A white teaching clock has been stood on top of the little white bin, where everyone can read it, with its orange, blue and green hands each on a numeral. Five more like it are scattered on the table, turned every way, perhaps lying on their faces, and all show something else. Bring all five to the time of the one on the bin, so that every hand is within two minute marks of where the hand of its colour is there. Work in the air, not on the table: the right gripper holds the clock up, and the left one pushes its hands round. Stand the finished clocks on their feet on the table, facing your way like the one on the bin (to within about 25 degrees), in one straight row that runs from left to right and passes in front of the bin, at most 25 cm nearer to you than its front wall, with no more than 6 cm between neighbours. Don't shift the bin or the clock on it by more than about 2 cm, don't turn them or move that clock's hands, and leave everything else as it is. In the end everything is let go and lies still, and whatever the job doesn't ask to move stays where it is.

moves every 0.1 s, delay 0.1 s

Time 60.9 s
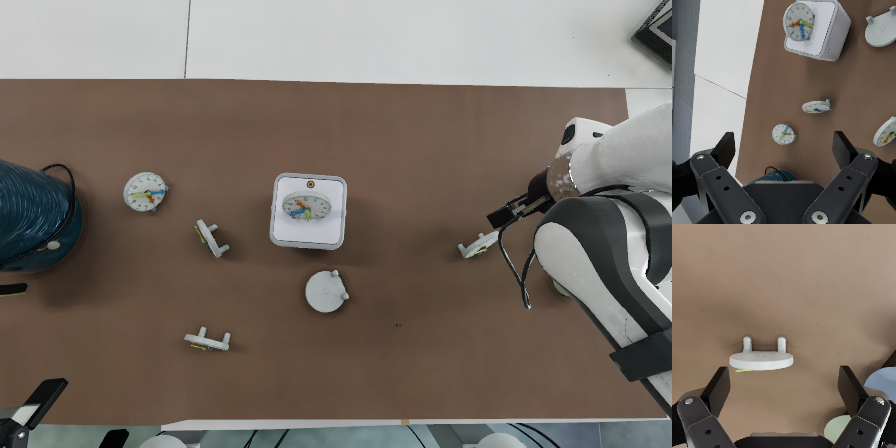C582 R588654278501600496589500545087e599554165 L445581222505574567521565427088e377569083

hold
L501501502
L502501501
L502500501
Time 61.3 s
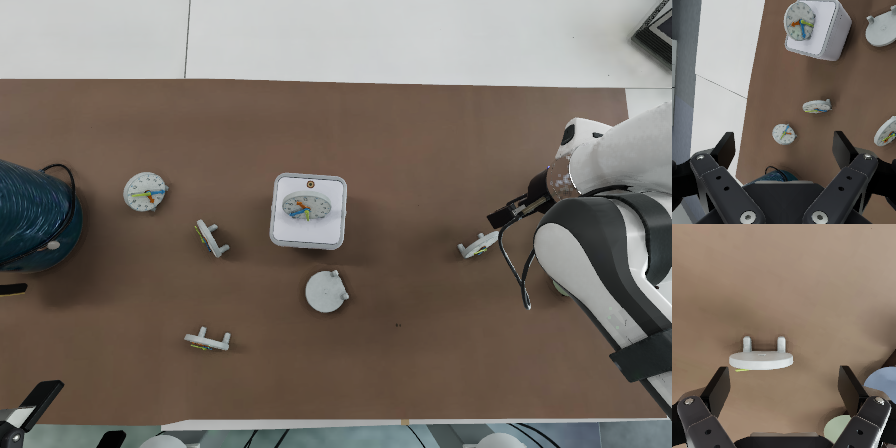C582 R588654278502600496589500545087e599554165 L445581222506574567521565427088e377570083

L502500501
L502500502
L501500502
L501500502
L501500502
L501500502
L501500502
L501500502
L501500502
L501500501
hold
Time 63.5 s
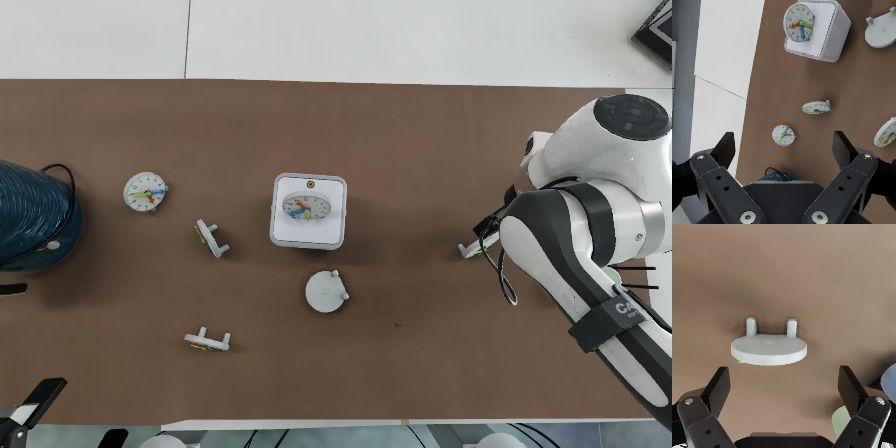C582 R586665271511597477588501547087e597558174 L445581222506574567520565427088e377569084

R491529506487502491500
R492523504488502492500
R493518502489502492500
R492516502491502493500
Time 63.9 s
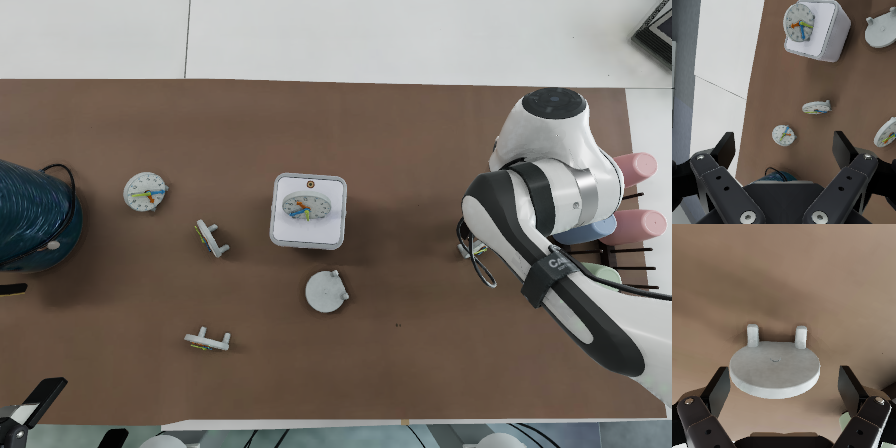C582 R585675270518592464588502547087e594566185 L445581222506574567520565427088e377569084

R493512504494502494500
R494511504494502495500
R495509503495502495500
R495509502495502495500
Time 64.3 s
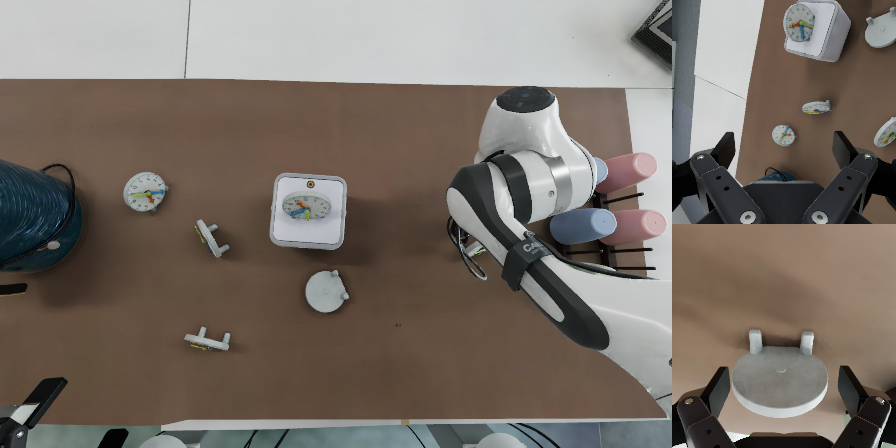C582 R584678269521588458588502547087e592571190 L445581222506574567520565427088e377569084

R494510502495502495500
R493511502494501494500
R494511502495501494500
R494509504496501495500
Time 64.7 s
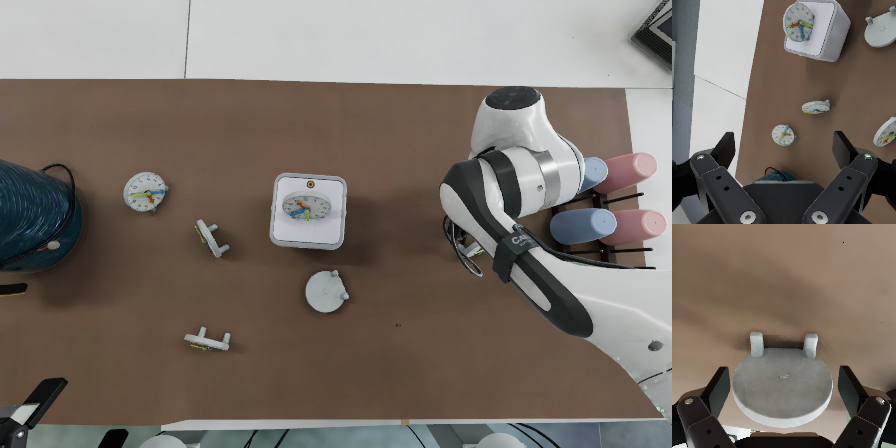C582 R583680268522586454589502546087e591574192 L445581222506574567520565426088e377569084

R495506504497501496500
R496503504498501497500
R496501504499502497500
R496501503499501497500
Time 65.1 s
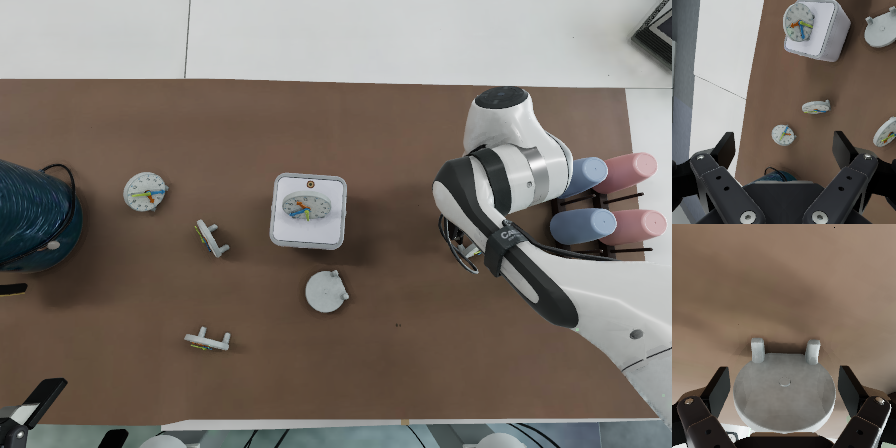C582 R583682268524584452588502547087e590576194 L445581222506574567521565426088e377569084

R496501503499501497500
R497502503
R498503503
R500503502
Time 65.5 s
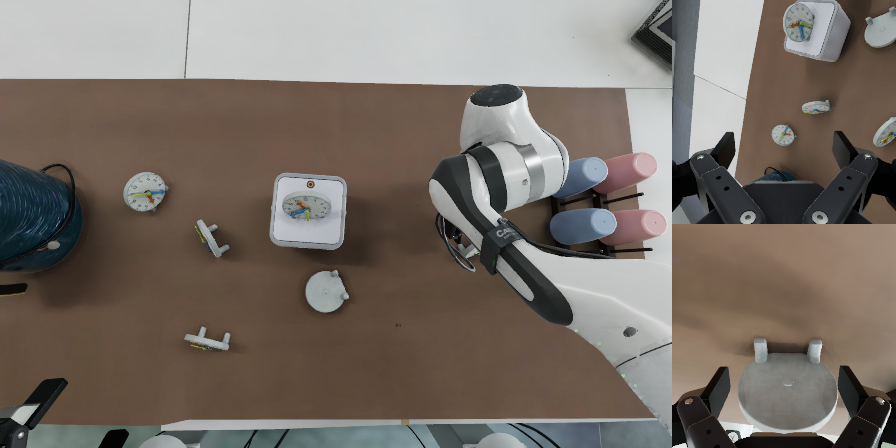C582 R582682269525584451589501546087e590577195 L445581222506574567521565426088e377569084

R501501501
hold
R501498500
R501498499
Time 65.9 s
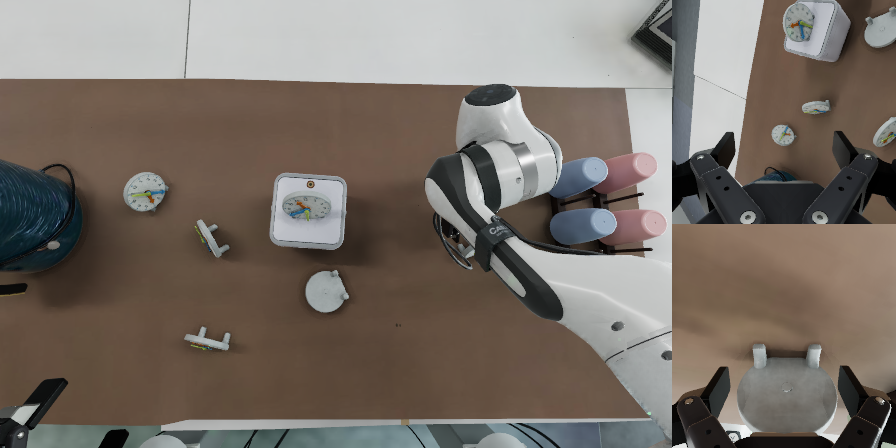C582 R582683270526583451589500546087e589579196 L446581222506574567521565426088e377569084

R500499499
R500499498
R500499498
R500499498
R500499498
R500499498
R500499498
R500499498
R500499498
R500499498
R500499498
R500499498
R501501497
R502504495
R502506495
R502508495
R502509496
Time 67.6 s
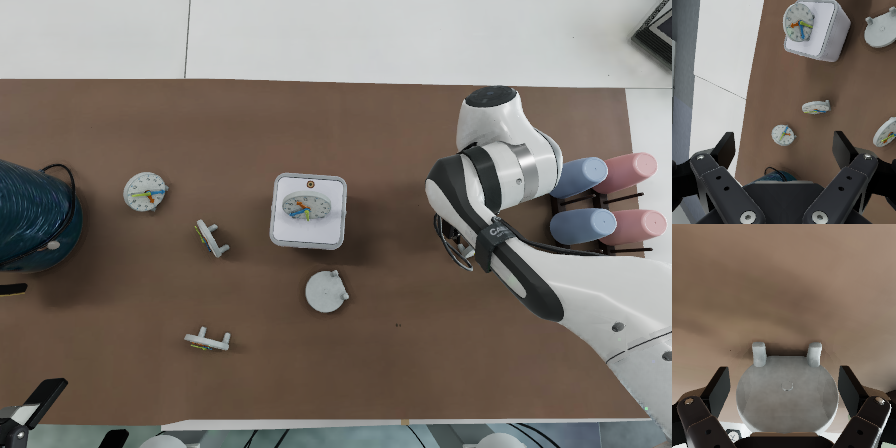C582 R582683268526583450589500546087e589578196 L446581222506574567521565426088e377569084

R502509498
R502510499
R502511500
R502510501
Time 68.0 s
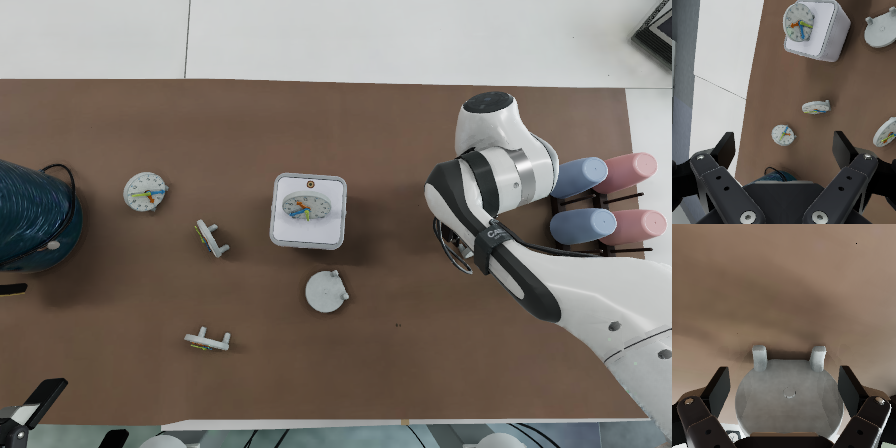C582 R583685267526582450589500546087e589578196 L445581222506574567521565426088e377569084

R502511501
R502512502
R502512502
R502513503
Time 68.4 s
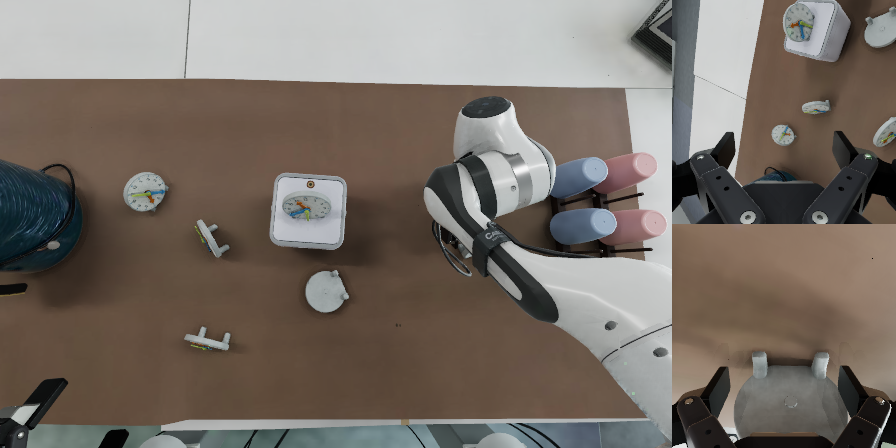C582 R583688266526583450589500546087e589578196 L445581222506574567521565426088e377569084

R502513504
R502513504
R502515505
R502516505
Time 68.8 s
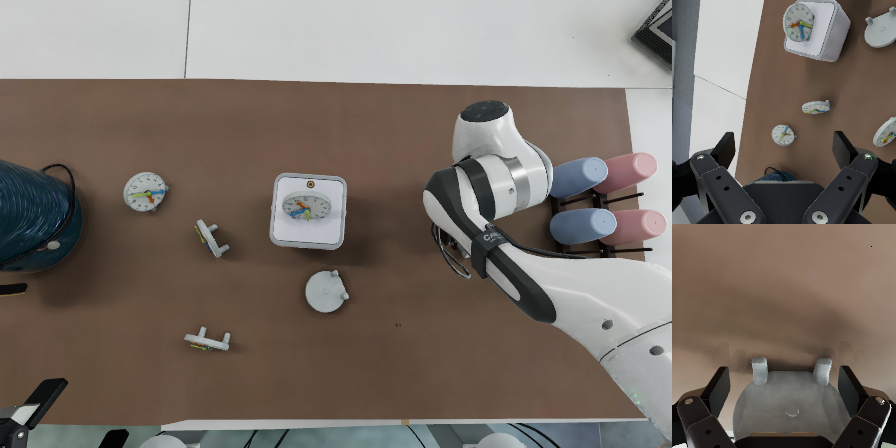C582 R583689266526583450589500546087e589578196 L445581222506574567521565426088e377569084

R502516506
R502518506
R502519507
R502518507
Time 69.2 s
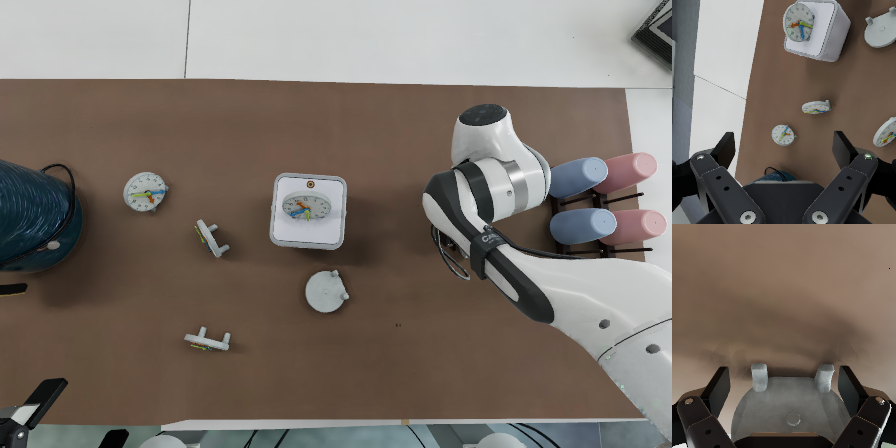C582 R583691265526583450589501547087e589578196 L445581222506574567521565426088e377569084

R501517507
R501517508
R501515508
R501514508
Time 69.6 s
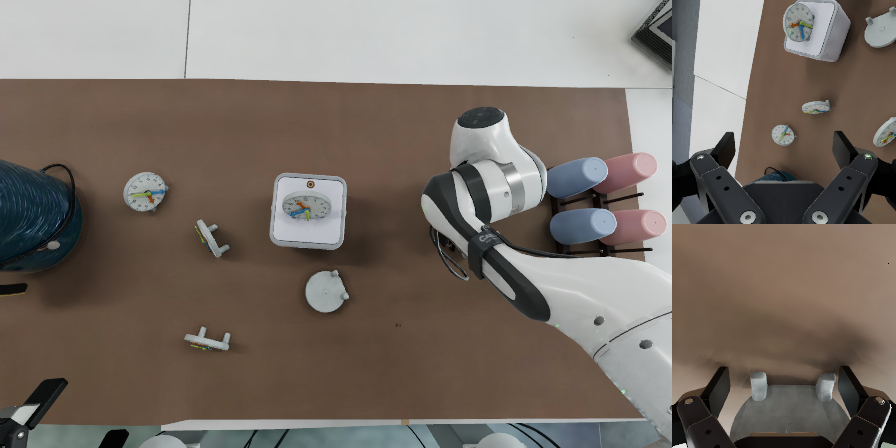C582 R583693265526583450588501547087e589579196 L445581222506574567521565426088e377569084

R500500500500500500500
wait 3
R505498498501501500500
R510495496
R510496497
R509496498
R506499499
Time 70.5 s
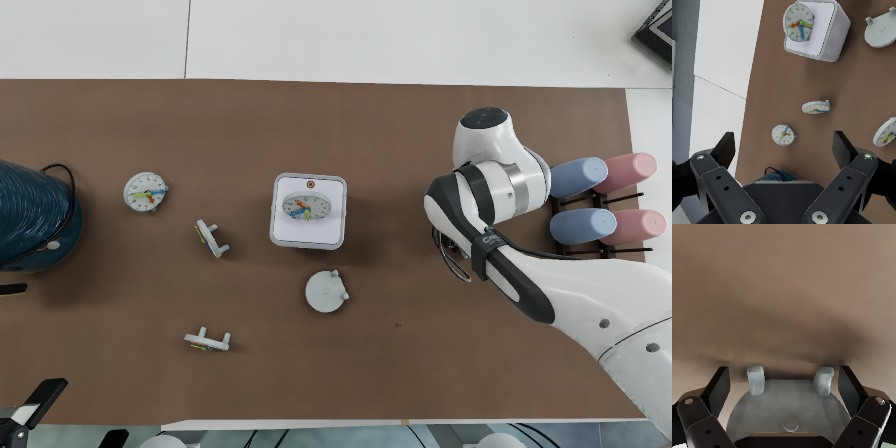C582 R584692264526583450589500546087e589578196 L445581222506574567521565426088e377569084

R504500500
R503502501
R503502502
R503502502
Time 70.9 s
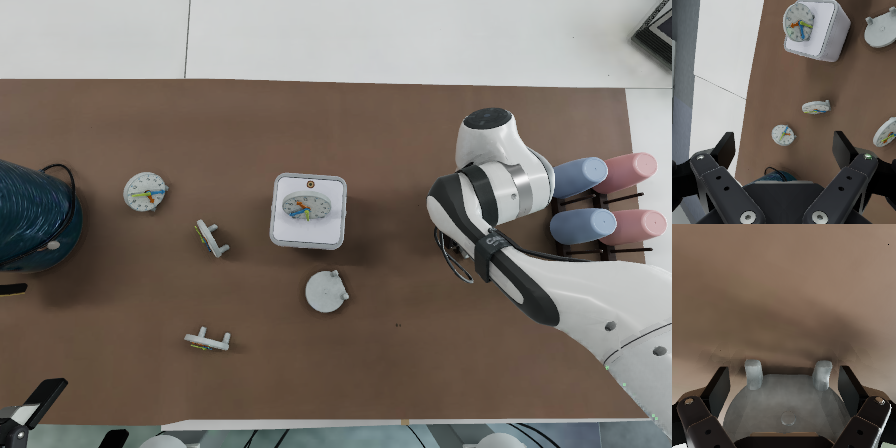C582 R585691264526583450589500546087e590577195 L445581222506574567521565426088e377569084

R502501502
hold
hold
hold
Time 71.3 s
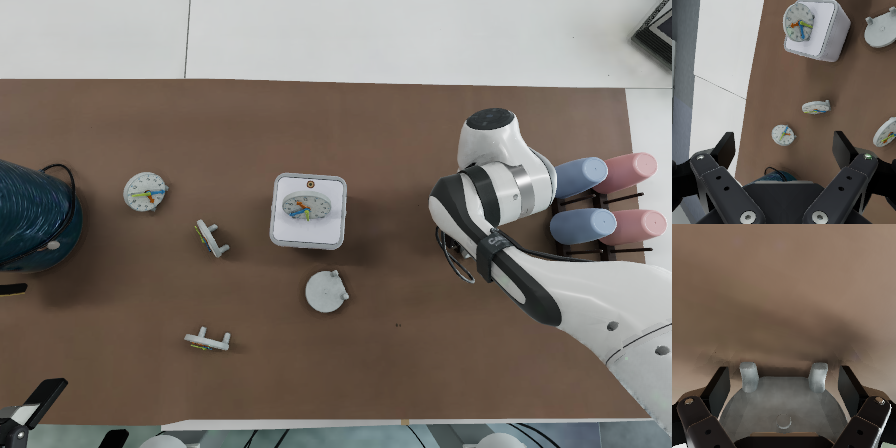C582 R586692264525583450589500546087e590577195 L445581222506574567521565426088e377569084

hold
hold
R499501500500500500460
R499501500500500500460
R499500500500500500461
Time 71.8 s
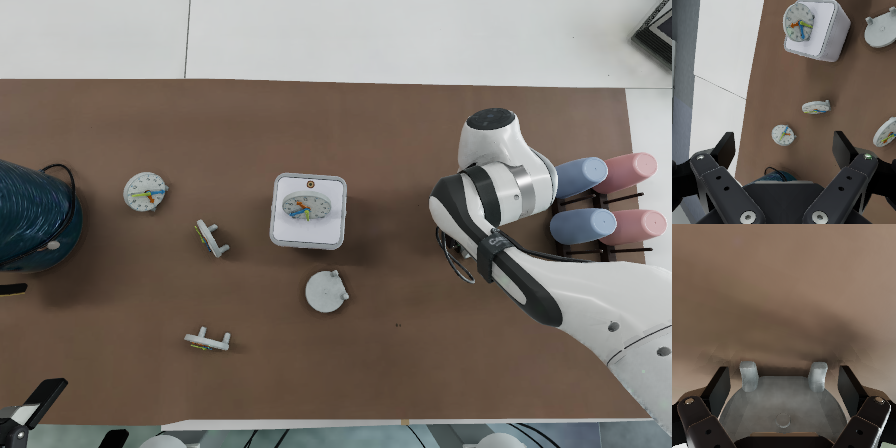C582 R586691264525583451589500546080e590577195 L445581222506574567521565426088e377569084

R499500500500500500475
R499500500500500500479
R499500500500500500479
R499500500500500500479
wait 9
R500492500 L512501502
R500483500 L524502504
R495467499499503502490 L545504507
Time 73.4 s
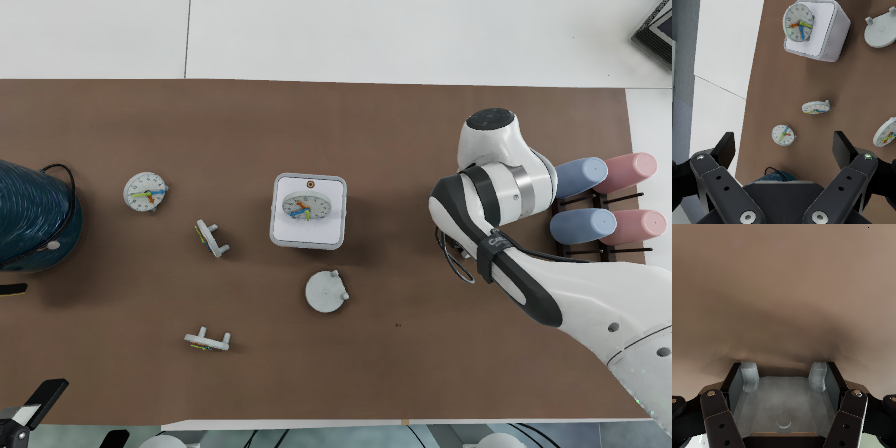C582 R585691264525583451589500546069e590576194 L446581222506574567520565427088e377569084

R491454497497506504490 L563506513
R480447495493512509490 L577507519
R470446495490517514490 L585508524
R464450497489520517490 L588508527497500499500
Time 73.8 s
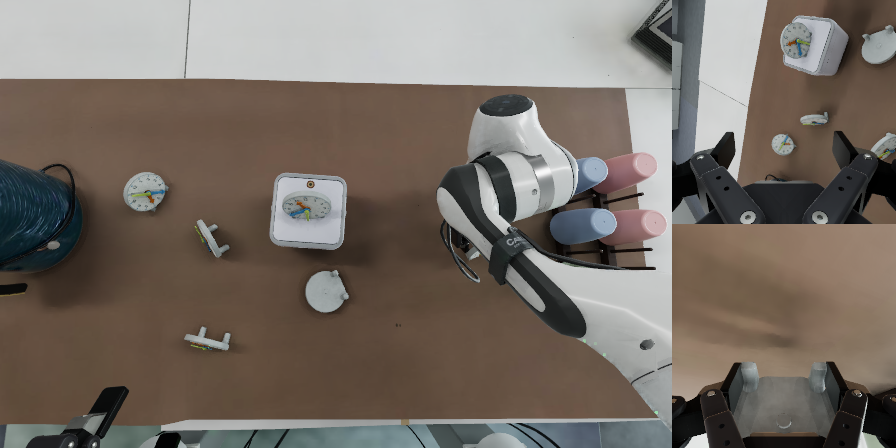C582 R583679263520583448591504541069e591574192 L460582221504572569520567429088e382565087

R462455499488521518490 L589508527497500499500
R460458499487521519490 L588507527497501499500
R458459499487521519490 L588506526497501499500
R456460500487521519490 L588505526497501498500
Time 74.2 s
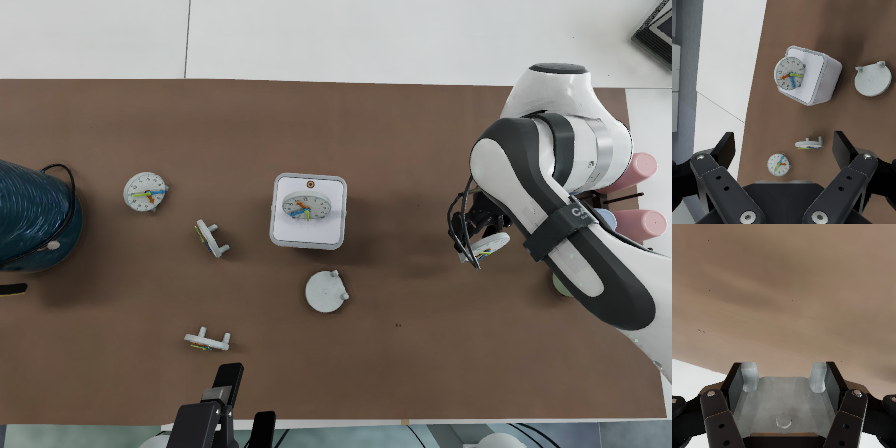C582 R572665260495579438595523522069e594573192 L484585224503573569520567428088e395556098

R455461501487521519490 L588506525497501498500
R456461501486521519490 L588507524497501498500
R456459501486520519490 L588508523496501498500
R457458501486520519490 L583507521496501498500
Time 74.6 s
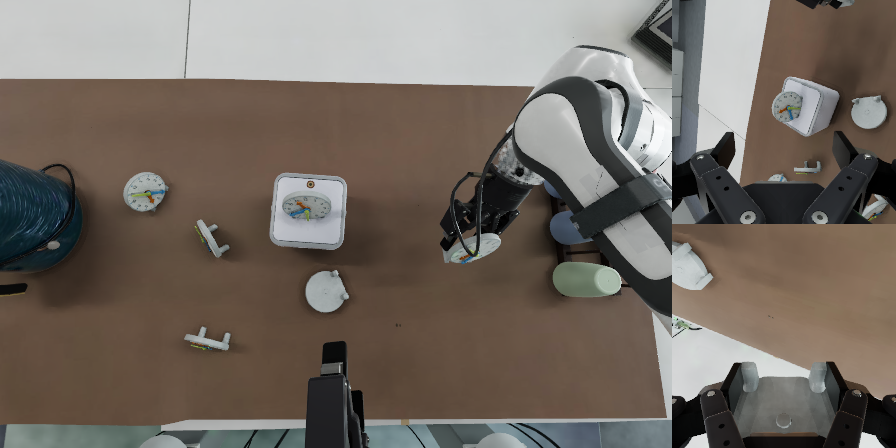C582 R559653259469569434591541499069e598573192 L506586228503572570520568429088e407550113

R458455500486520519490 L579507520495501497500
R459453498487520519490 L567506519495501496500
R460452495487520519490 L558506517494501496500
R461451492487520519490 L541506514494501496500
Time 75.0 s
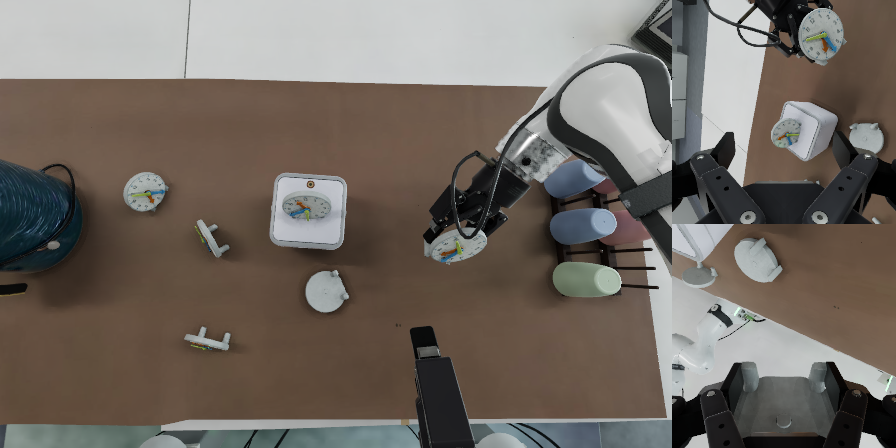C582 R547642259445553436581554476069e600572192 L525587231502571571519569430088e415548132

R461451491487520519490 L528506510494501496500
R461452492487521518490 L518506506495501497500
R461452493488521518490 L513505503496501498500
R461452493488522518490 L511505500497501499500
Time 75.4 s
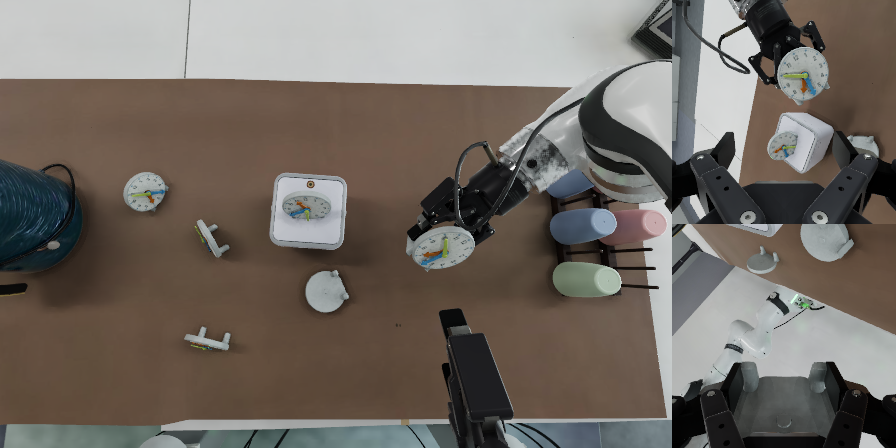C582 R534629258426534442564563456069e602567187 L531587234504573568521566428088e418549143

R462452494488522518490 L511505499
R464453494488522518490 L511506500
R466453494488522518490 L509506502
R471458495489520516490 L506505503
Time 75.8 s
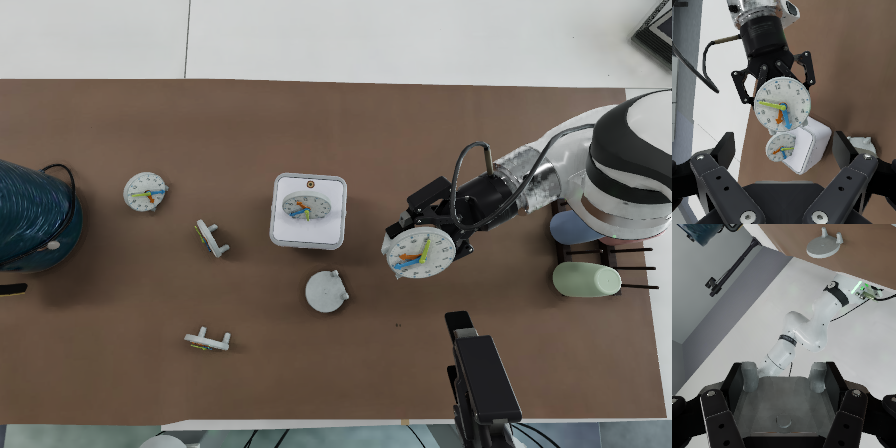C582 R521616256412514455542566438069e601561178 L533588234504574568521566427088e418550144

R476462497490518513490 L503503502
R487472500494513509490
R495480502496508506490 L498498499
R501485505498505505490 L497497498
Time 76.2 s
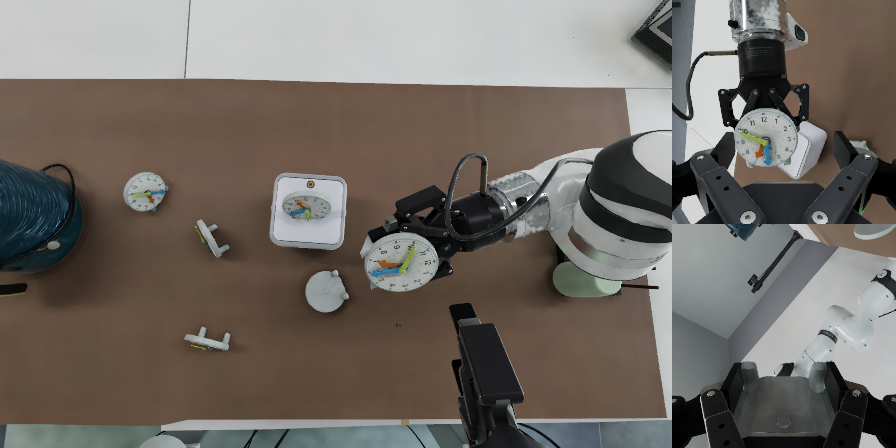C582 R514609254406502467527565429069e600556171 L534589235505575566521564426088e419550148

R502486508498504504490 L497497498
R502487510498504504490 L496498499
R502487510499504504490 L496498499
R502489508499503503490 L496498499
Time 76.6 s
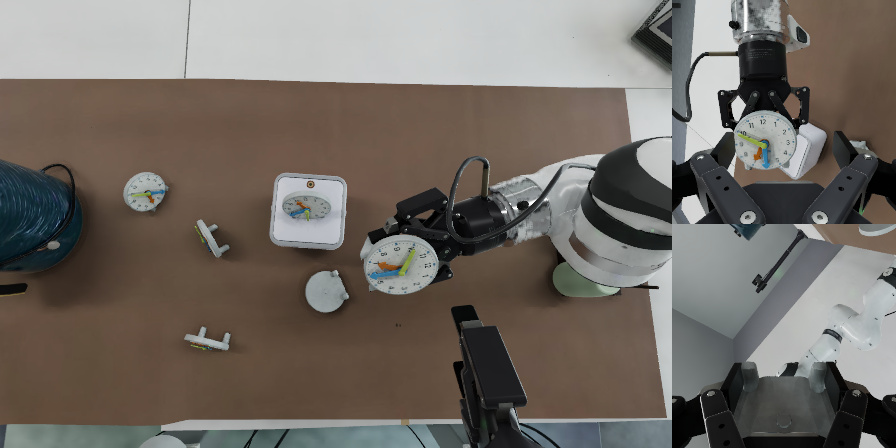C582 R513607253405500469524564427069e600555169 L535589235506575566521564426088e419550148

R502493505 L496498499
R501495502 L496498500
R500497500 L496498500
R499498499 L496499500
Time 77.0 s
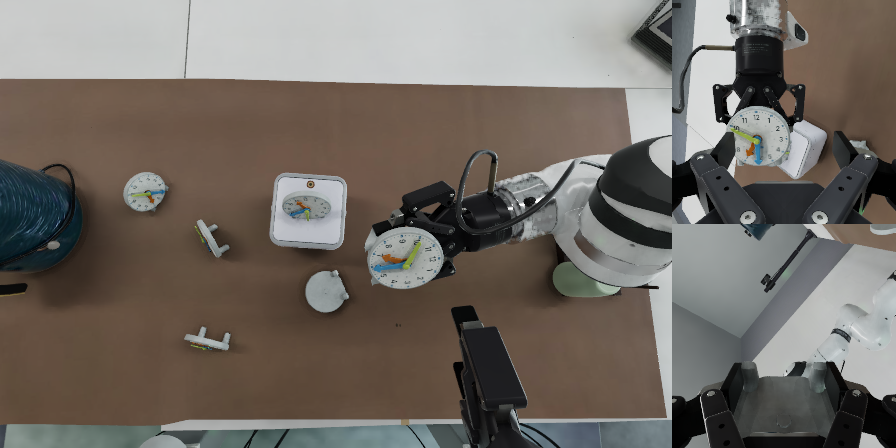C582 R514605255404498471521564426069e601555169 L535589234506575566521564426088e419550147

L497500500
L497501501
L498502501
L498503501
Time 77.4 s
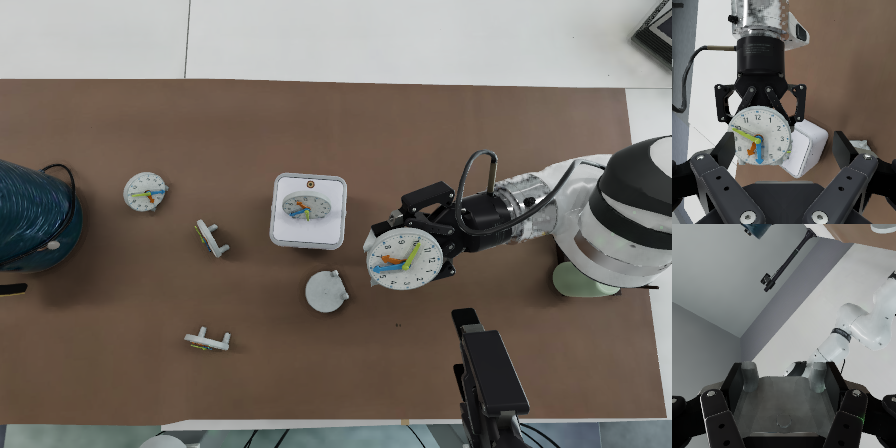C582 R514605255404498471521564426069e601555169 L534588234505574567521564426088e419550147

L498502501
hold
hold
hold
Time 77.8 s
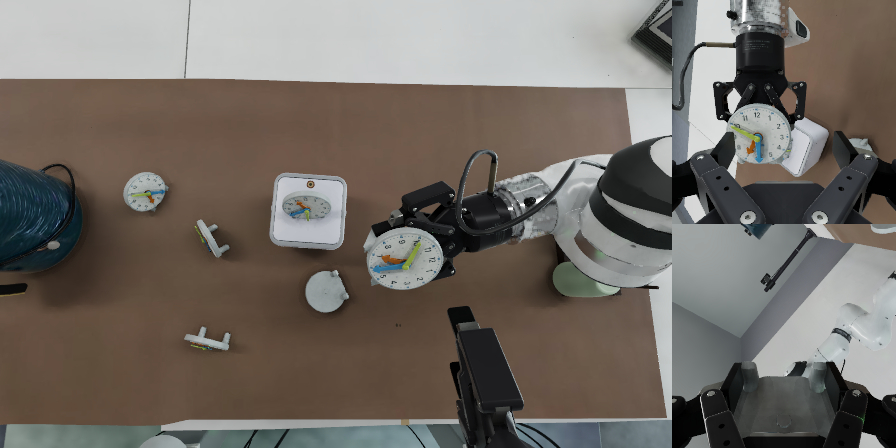C582 R514605255404498471521564426069e601555169 L533589234504574567521565426088e419550146

hold
hold
L502501500
hold
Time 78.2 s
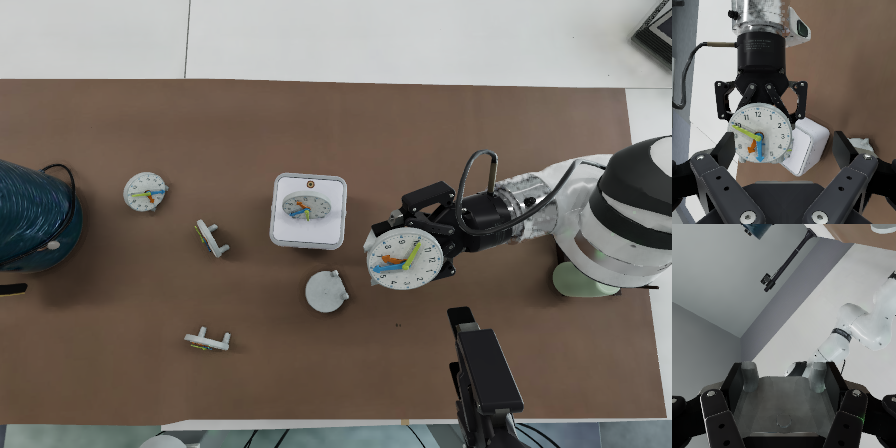C582 R514605255404498471521564426069e601555169 L533588234504574567521565427088e419550146

hold
hold
hold
L495502505499485486478
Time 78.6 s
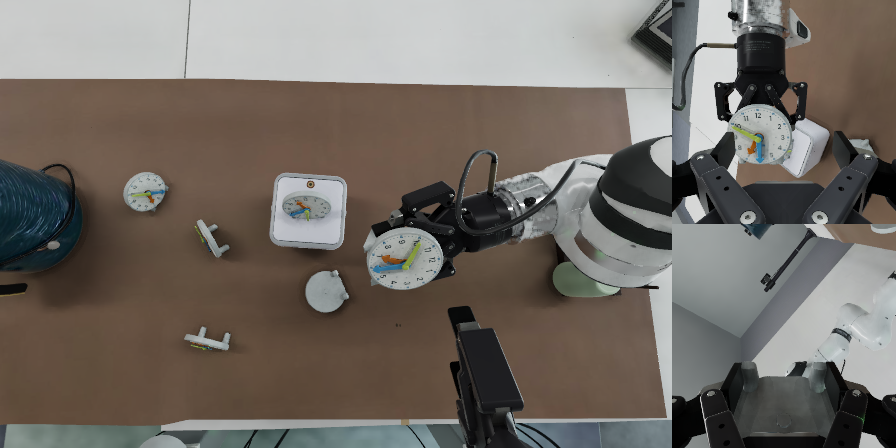C582 R514605255404498471521564426069e601555169 L534588235505574567521565427088e419550146

L490504511498470472479
L485506515497458462479
L481507516496453458493
L480507515496451456500
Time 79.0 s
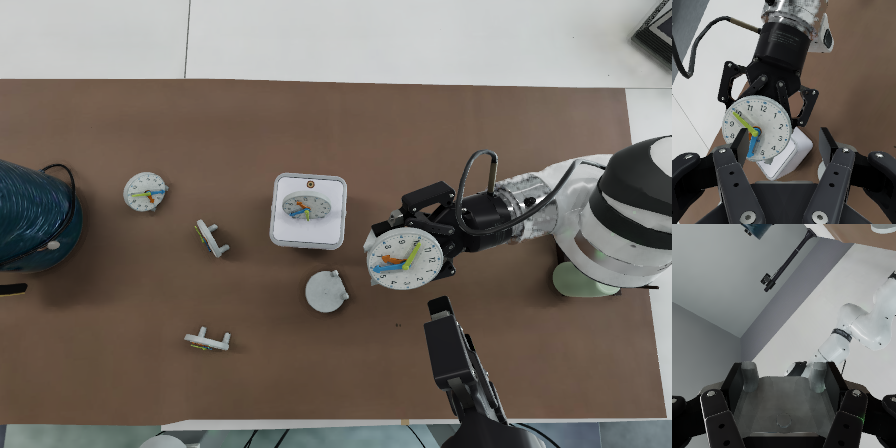C582 R514605255404498471521564426069e601555169 L531590238506574567557553437066e418550145

L480507515496450456500
L481507514497449456500
L483508514496449456500
L487511514497459463500
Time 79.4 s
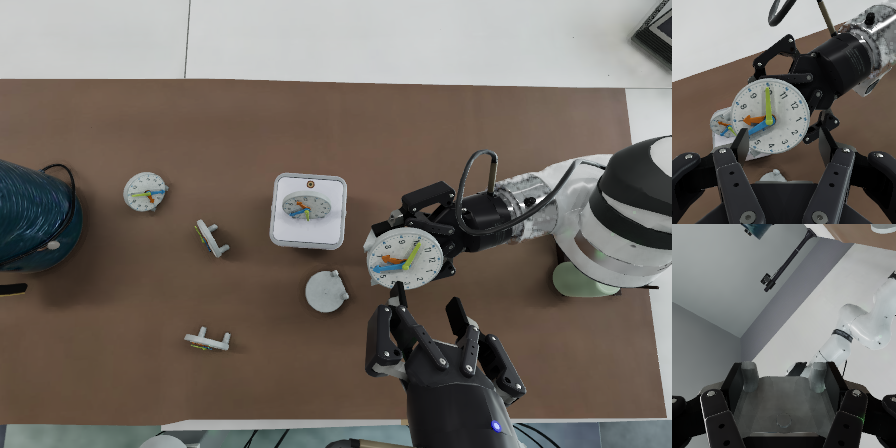C582 R514605255404498471521564426069e601555169 L526591244505574567594519472066e417549143

L491514514497469471500
L495515512498482483500
L498515509498490491500
L501511504499496496500
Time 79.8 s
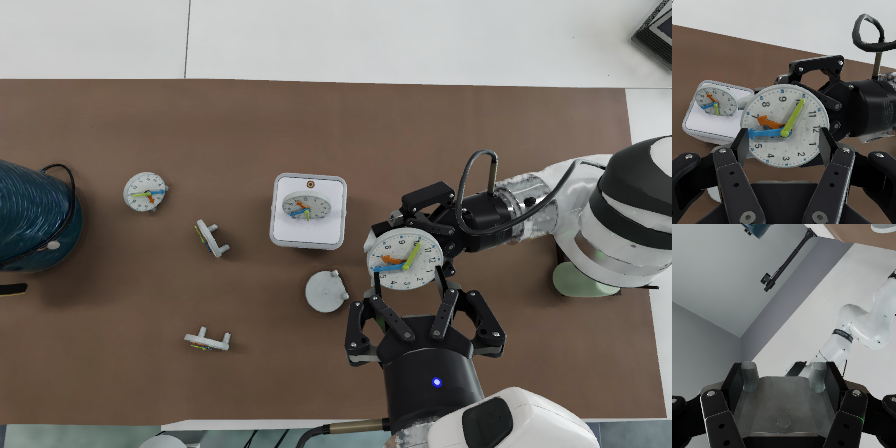C582 R514605255404498471521564426069e601555169 L522595250505574567598485509066e416549143

L504507502499498498500
L505504500
L506502500
L506502500
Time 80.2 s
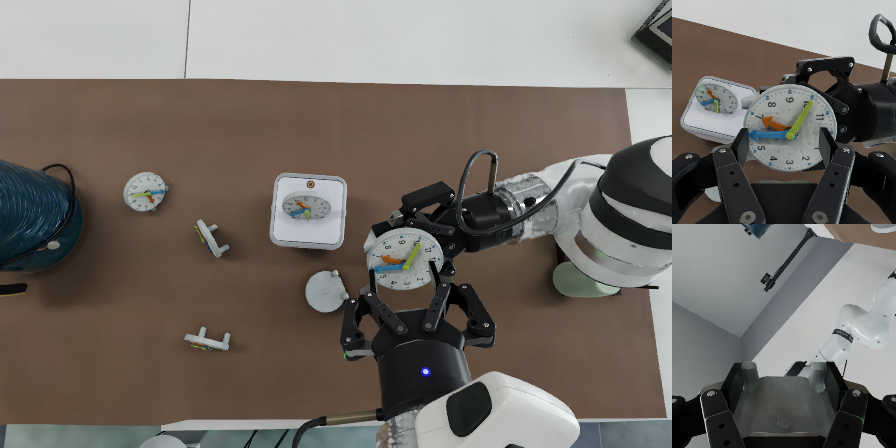C582 R514605255404498471521564426069e601555169 L521597250505574567598483512066e416549144

L506502500
L506502500
L506502500
L506502500
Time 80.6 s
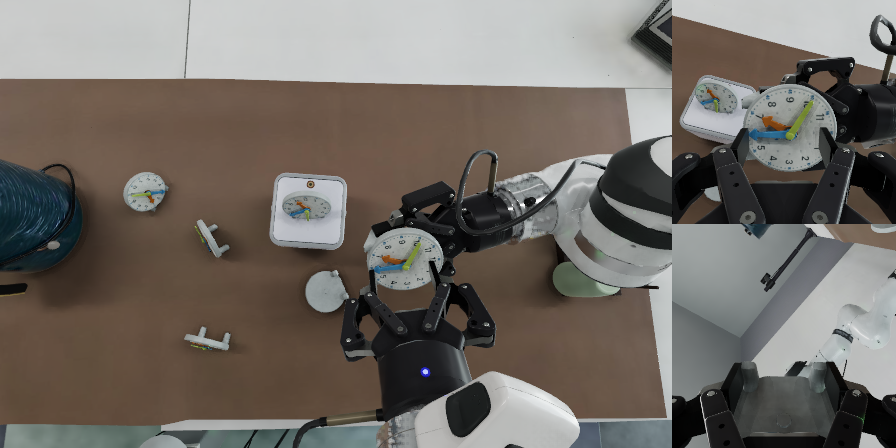C582 R514605255404498471521564426069e601555169 L521597250505574567598483513066e416549144

L505502501
L504502501
L503501502
L502499502
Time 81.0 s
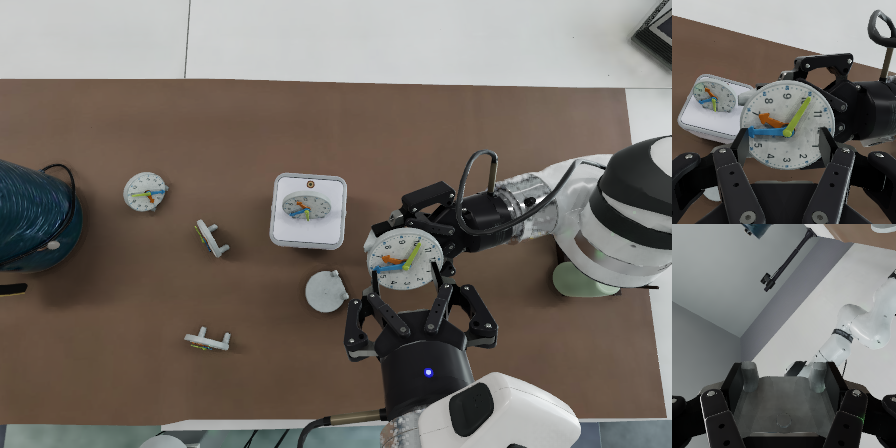C582 R514605255404498471521564426069e601555169 L522598250505574567598483512066e416549144

L501498501
L500498500
hold
hold
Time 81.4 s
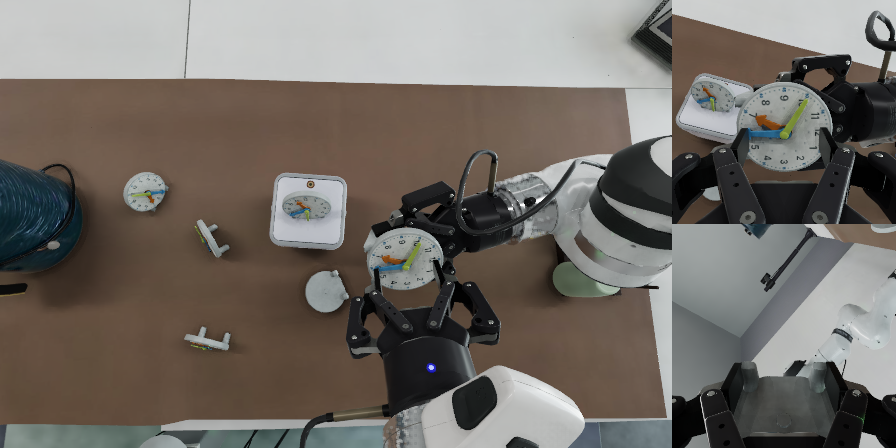C582 R514605255404498471521564426069e601555169 L523598251505575566598482512066e416549146

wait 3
L499497498500500500494
L499495497500500500494
L499492495500500500494
L499493495500500500469
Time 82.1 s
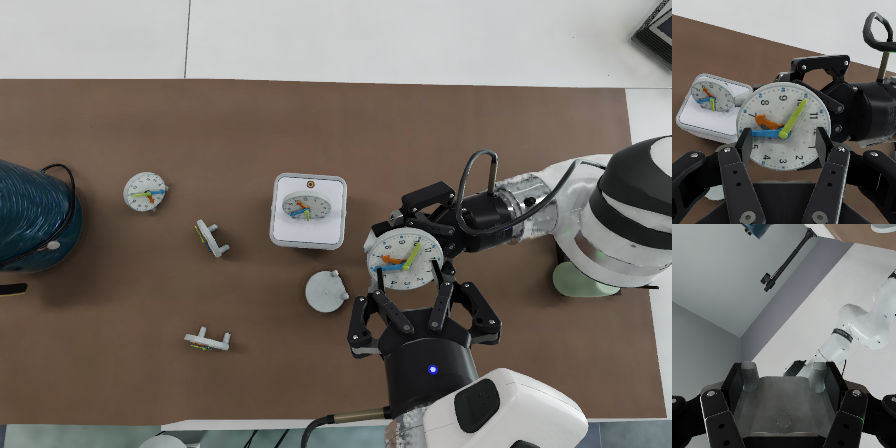C582 R514605255404498471521564426069e601555169 L523597250505575566598482512060e416549146

L499495496500500500470
L498497496500500500470
L497498497500500500482
L497499497
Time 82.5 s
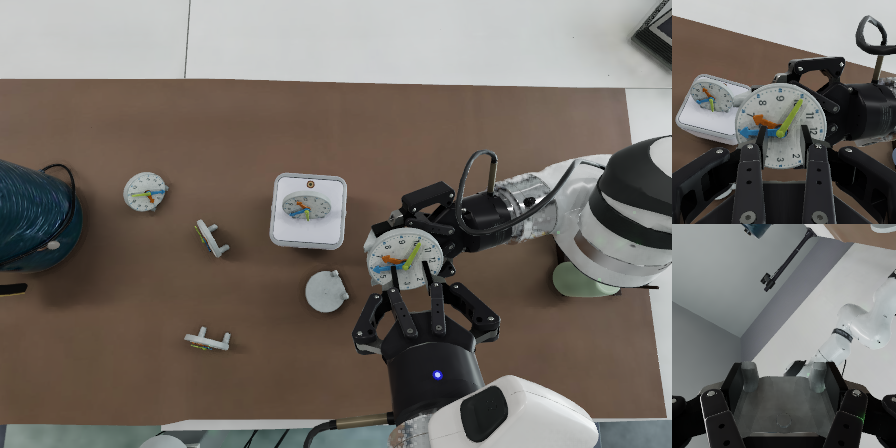C582 R514605255404498471521564426069e601555169 L524596250505575566598482512032e416549145

L497499497
L497499497
L497499497
L497499497
L497499497
L497499498
L497499498
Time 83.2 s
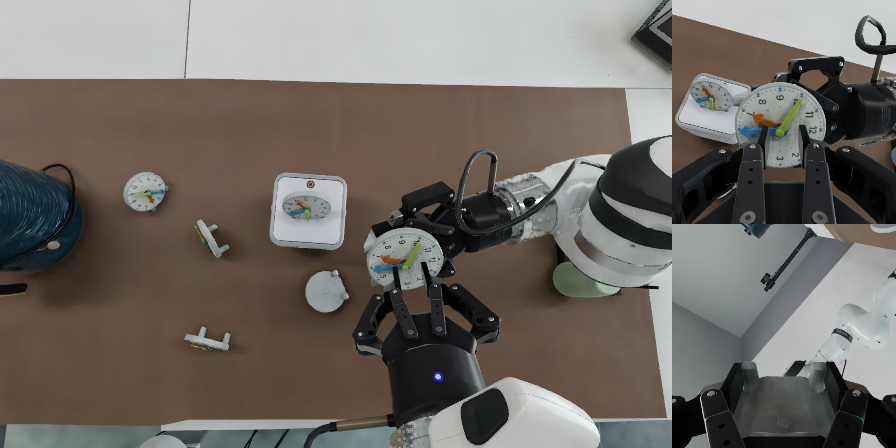C582 R514605255404498471521564426069e601555169 L524596250506575566597482513030e416549145

L496501499500500501470
L496502500500500501470
L496502501500500501471
L497501502500500501485
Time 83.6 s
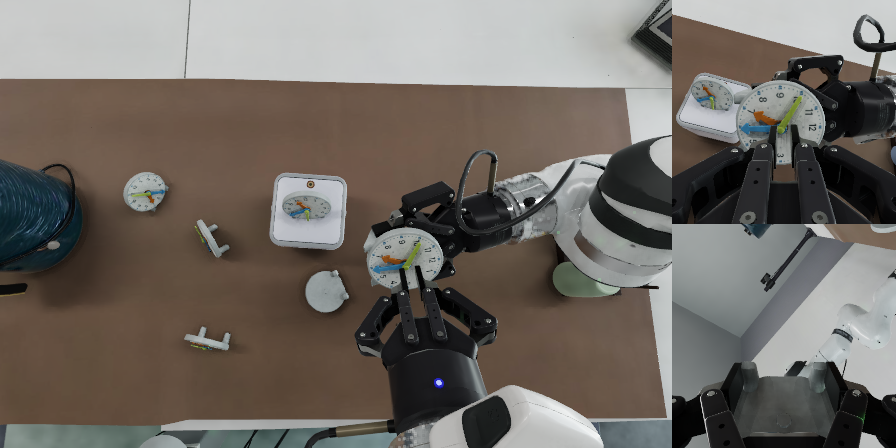C582 R514605255404498471521564426069e601555169 L524595249506575566598482512008e416549144

L498500502
hold
hold
hold
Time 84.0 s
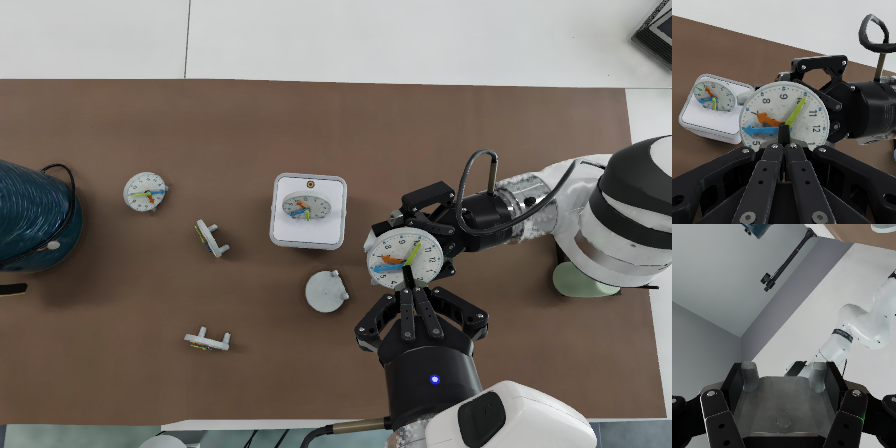C582 R514605255404498471521564426069e601555169 L523596249505575566598483512000e416549144

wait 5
L501501501
L501503502
L501504503
L501505504
L501505505
L501505505
L502505506
L503505506
L504505505
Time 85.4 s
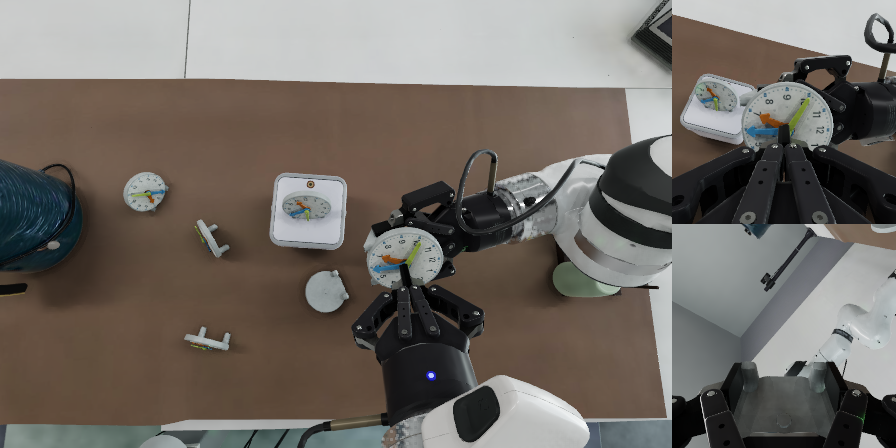C582 R514605255404498471521564426069e601555169 L522596250504575566598483513000e416549144

L504504505
L504504505
L504504505
L504504505
L504504505
L504504505
L504504505
L504503504
L504503504
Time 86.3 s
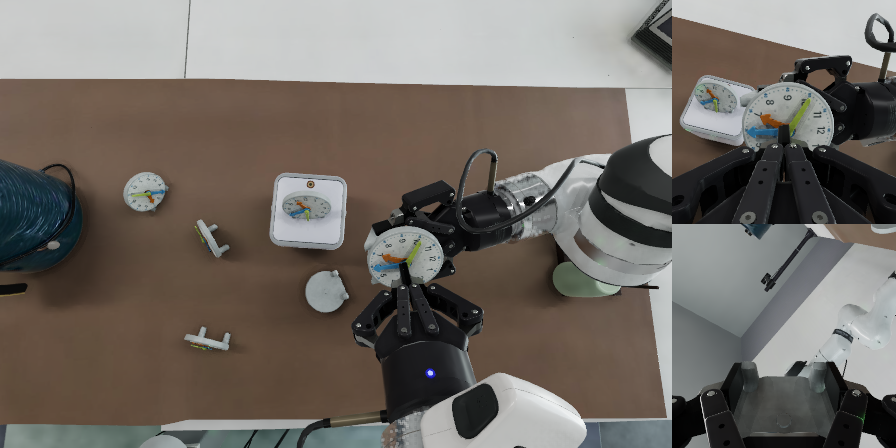C582 R514605256404498471521564426069e601555169 L522597250504575567598483512000e416549144

R499499498 L503503503
R498499497 L503502502
R498498497 L502502502
R498498497 L502497497
R498498497 L502492493
R498498497 L502492493
R498498497 L502493493
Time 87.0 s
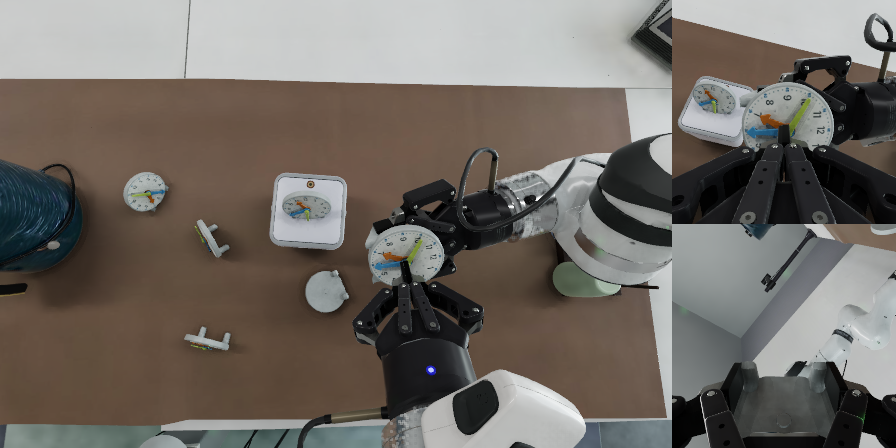C582 R514605256404498471521564426069e601556169 L522597251505574567598483512000e416549145

R499499497 L501493493498487488540
R500499498 L501494493497474476540
R500499498 L500495493496464468540
L500495493496460464540
